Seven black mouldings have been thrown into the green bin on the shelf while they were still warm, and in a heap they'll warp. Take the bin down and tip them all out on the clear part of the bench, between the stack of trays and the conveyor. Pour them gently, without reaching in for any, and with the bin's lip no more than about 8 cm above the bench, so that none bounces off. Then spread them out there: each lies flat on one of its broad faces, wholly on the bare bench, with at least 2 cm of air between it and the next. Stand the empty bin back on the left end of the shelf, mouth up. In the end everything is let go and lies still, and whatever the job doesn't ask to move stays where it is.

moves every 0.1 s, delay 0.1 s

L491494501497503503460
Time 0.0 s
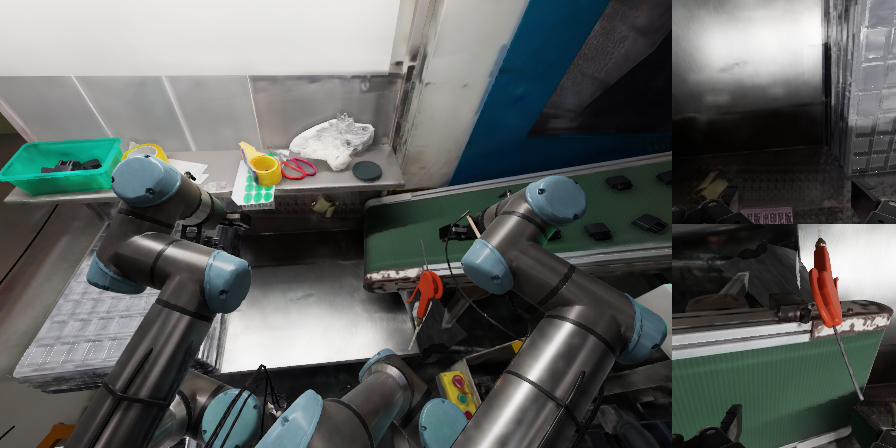C547 R585634363501588548400500503088 L437630367501586551400500501088

L481489503494507506460
L468480505490511510460
L458474507487515513490
L451470508485518515467
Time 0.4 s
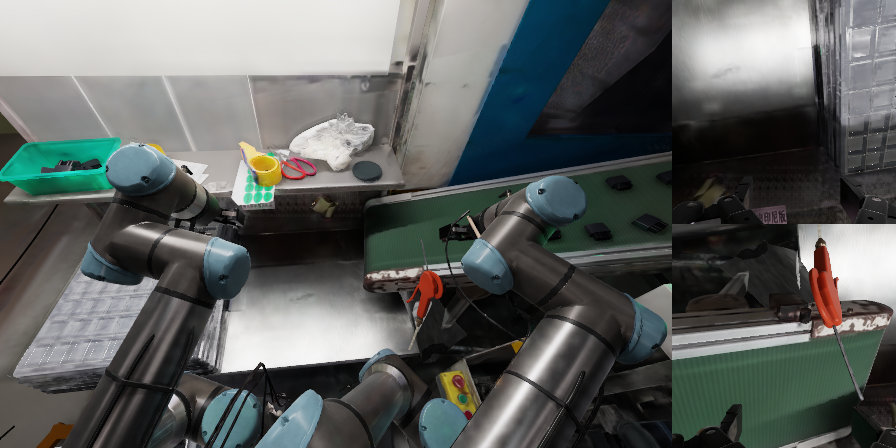C547 R585634363501588548400500503088 L432627368498589546400494508058

L448468508483520516482
L446467508483520517493
L446467508482521517493
L446467508482521517500
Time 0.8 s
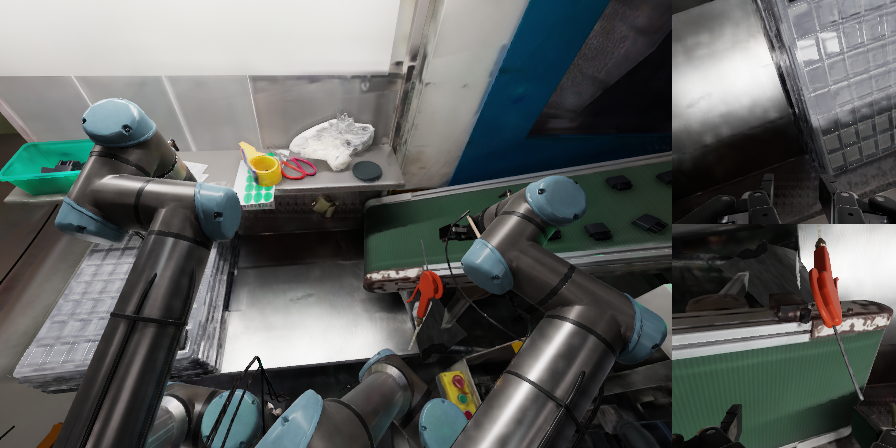C547 R585634363501588548400500503088 L419619370492593535405482525040

L446467508482521517500
L447467508482521517500
L447468508482521518500
L447468508482521518500
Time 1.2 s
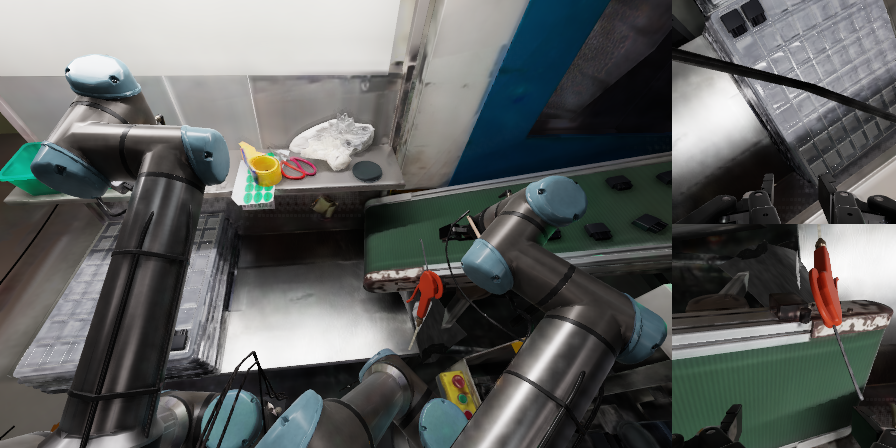C547 R585634363501588548400500503088 L408612372484596524413475542040

L448468508482521518500
L448468508482521518500
L448468508482521518500
L447467508482521518500
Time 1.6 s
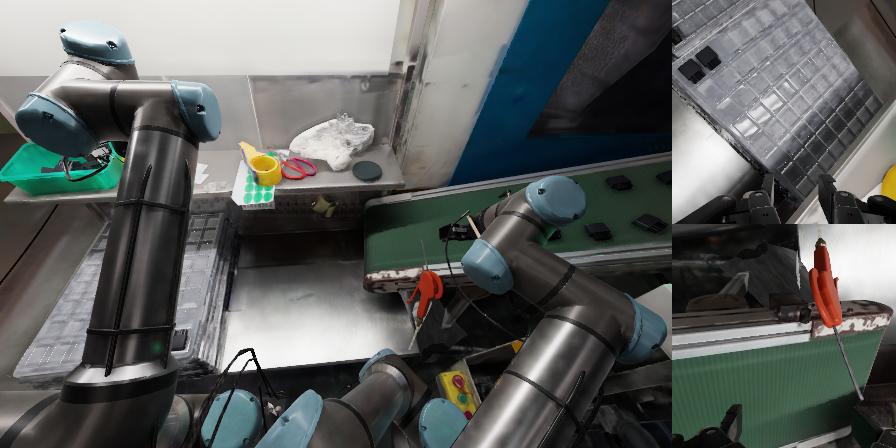C547 R585634363501588548400500503088 L396605374472595514427469561040

L447467508482521518500
L447467508482521518500
L446467508481521518500
L446466508481521518500
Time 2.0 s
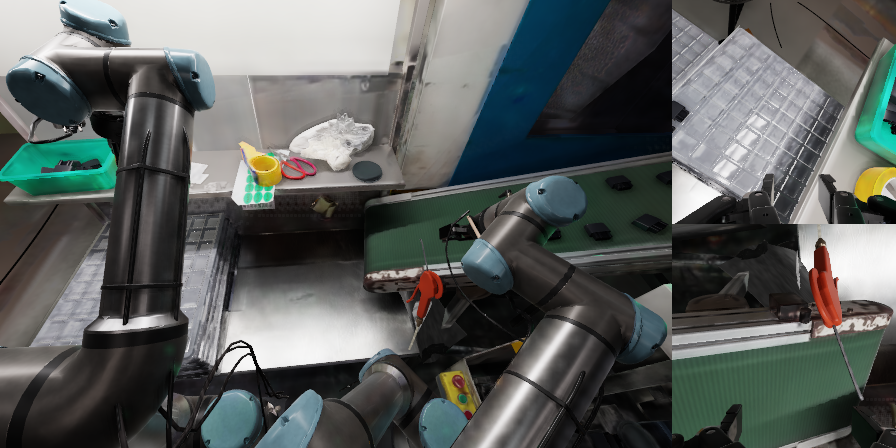C547 R585634363501588548400500503088 L383597377460591507444469577040

L445465509481520518500
L444465509482520518500
L443464509482520518500
L447467509484519516500
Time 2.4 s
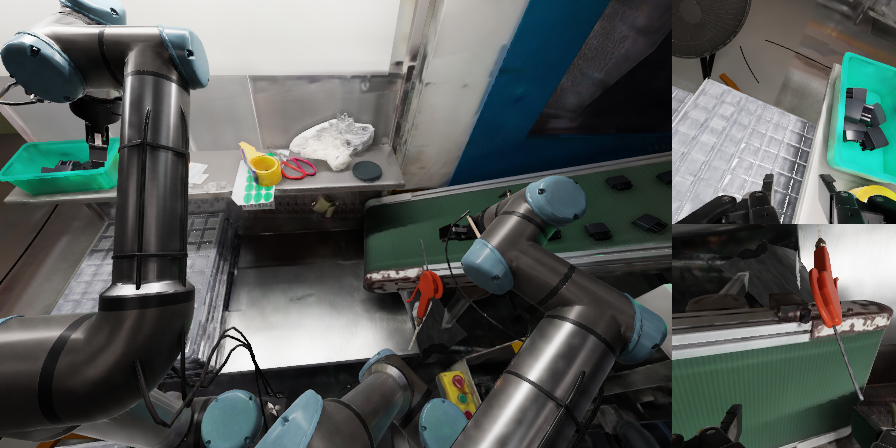C547 R585634363501588548400500503088 L368588380445583501465475590040

L451469508485517514500
L465477506489512510500
L477485504493508507500
L487491502496504504500
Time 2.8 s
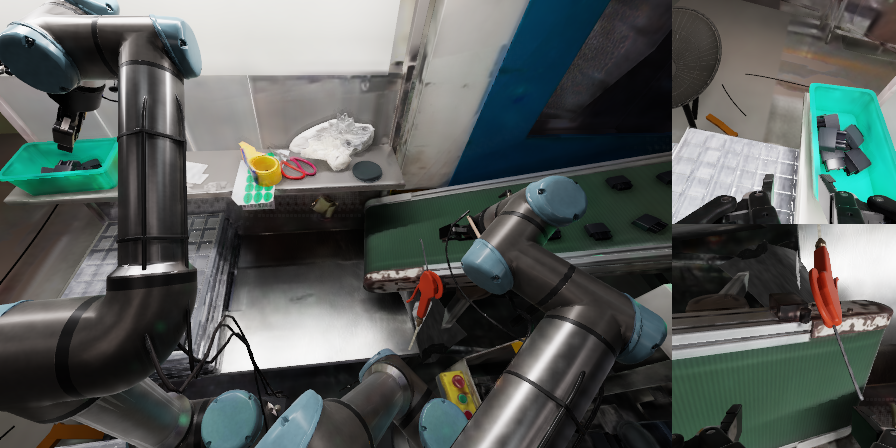C547 R585634363501588548400500503088 L359581381437577500479482596040

L493496501498502502500
L496498501
L498499501
hold
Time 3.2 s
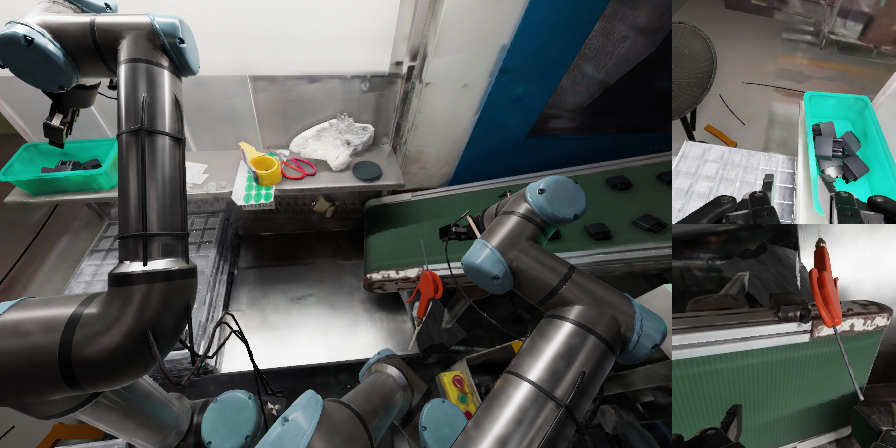C547 R585634363501588548400500503088 L356580382435576500482484597040

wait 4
L495506503
L481520512
L461541521
L440562527
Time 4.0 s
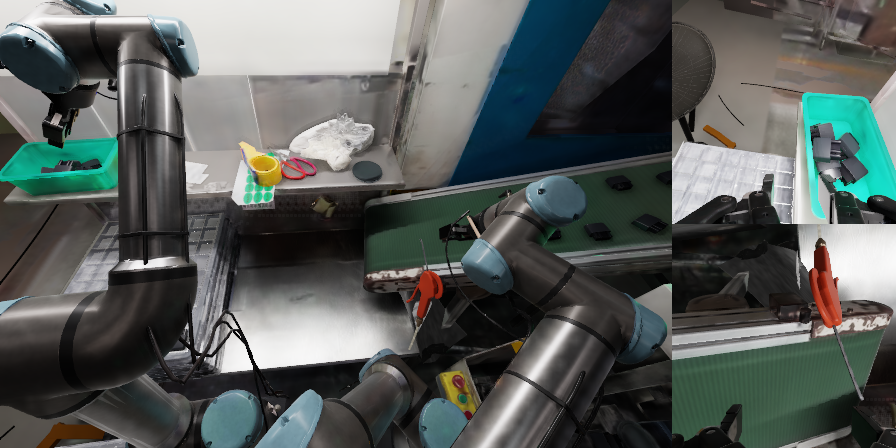C547 R585634363501588548400500503088 L354581383435576500482484597040

L426576527500499500500
L422580521
L434568514
L453549507
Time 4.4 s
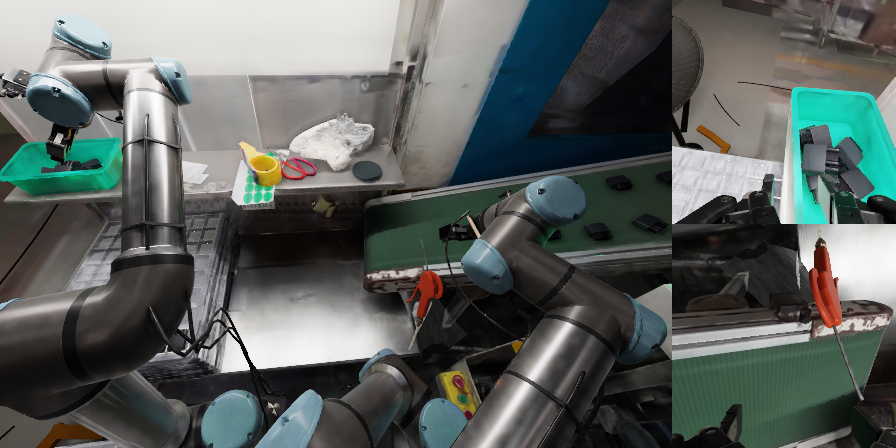C547 R585634363501588548400500503088 L339597390435576500481483597040

L472531503
L485517501
L493509500
L497505500
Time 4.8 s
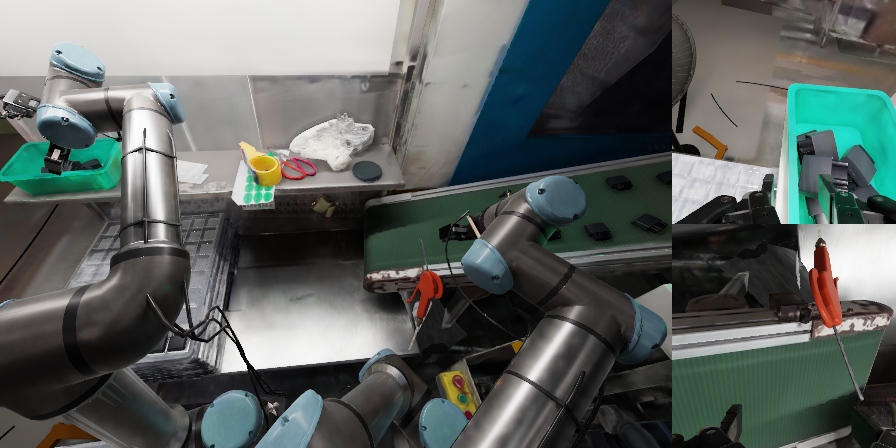C547 R585634363501588548400500503088 L330606391434575500481483597040

L499503500
L500502500
hold
hold
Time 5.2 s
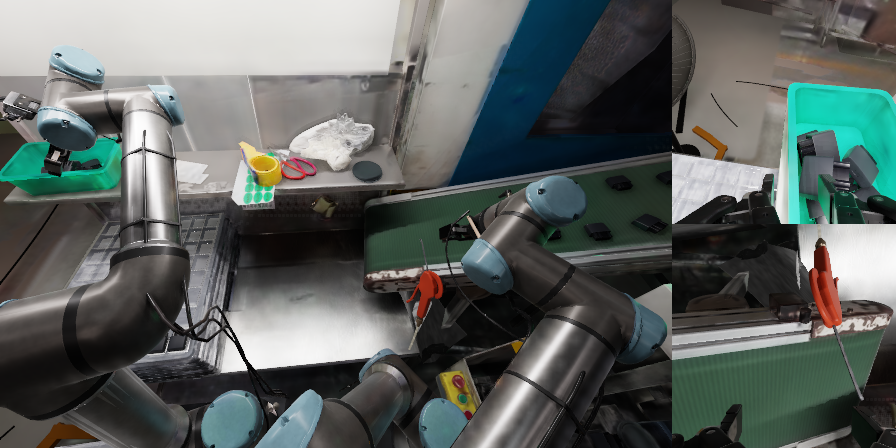C547 R585634363501588548400500503088 L329607391435576500481484597040

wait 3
L496503500500500500494
L491505500500500500494
L488509500500500500494
L485512500
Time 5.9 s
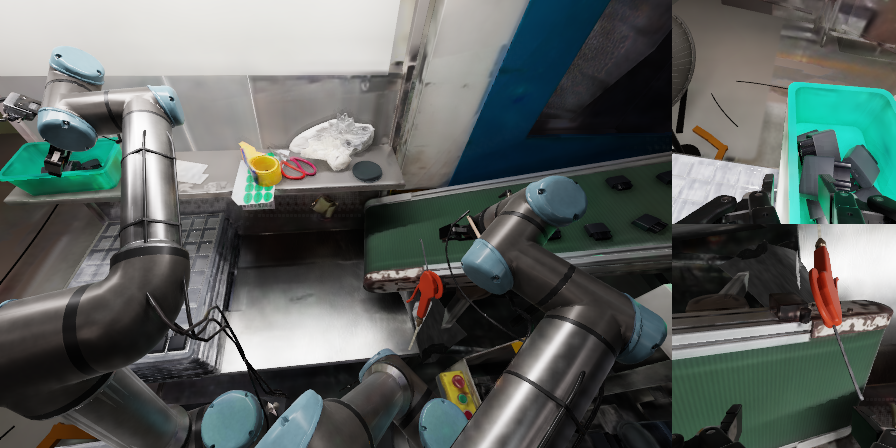C547 R585634363501588548400500503088 L329607392435576500481484597038

L484514500
L484515500
L484516499
L485517499
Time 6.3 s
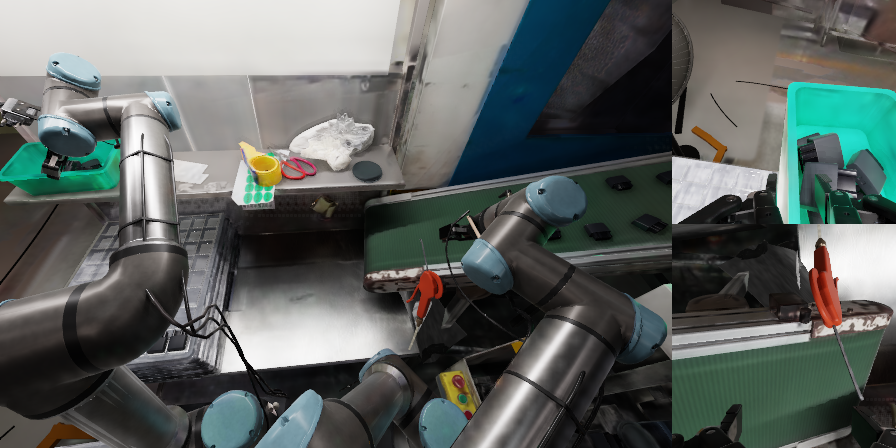C547 R585634363501588548400500503088 L325610392435576500481484597035

L488514499
L490511500
L494507500500500500466
L496505500500500500466
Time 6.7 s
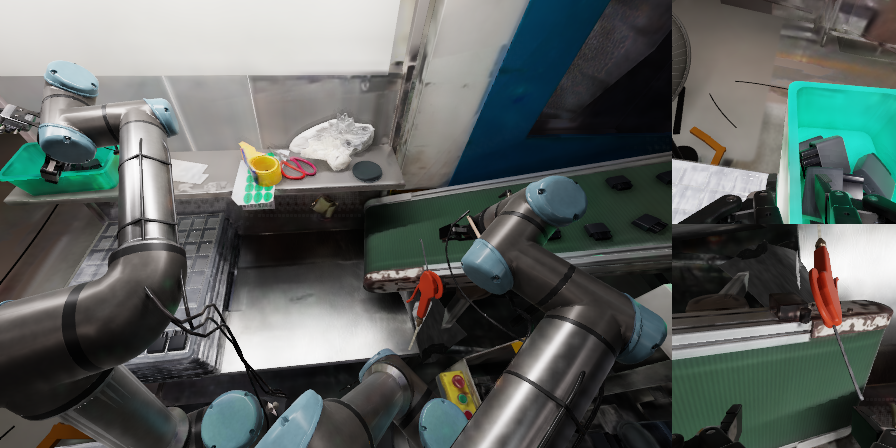C547 R585634363501588548400500503088 L322613391434575500481483597035

L498505500499500500466
L499505501
L499502500500500500480
L499501500500500500490
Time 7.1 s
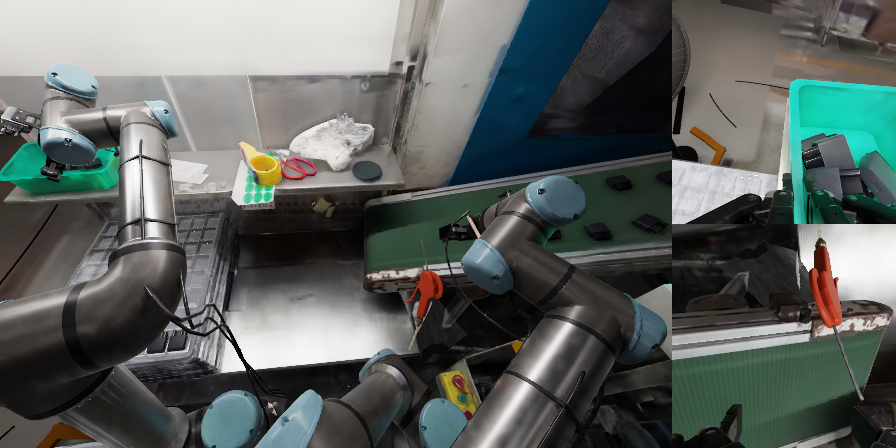C547 R585634363501588548400500503088 L322614392435576500481484597011

L499500500500500500490
L499500500500500500490
hold
hold
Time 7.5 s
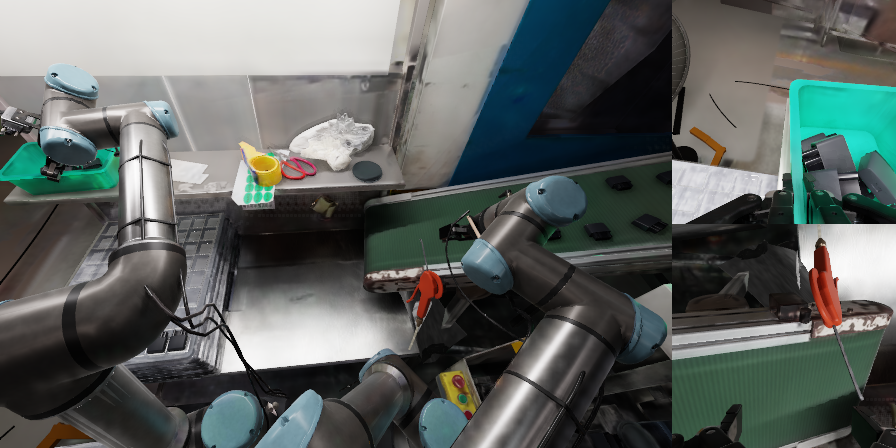C547 R585634363501588548400500503088 L321614392434575500481484597011

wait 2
L501488496
L502476492
L507463475500502499490
L512454458501503498490
L518447441501505497490
L521445430501506496490
